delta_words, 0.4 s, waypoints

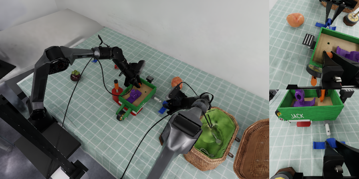R 164 777 514, -54 72 43, 62 0 78, 25. L 18 727 607, 54 82 -20, -36 1 -93, 16. Camera 826, 0 79 62, 100 1 0

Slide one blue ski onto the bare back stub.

R left 4 down 1 tipleft 1 close 11 L right 0 close 9
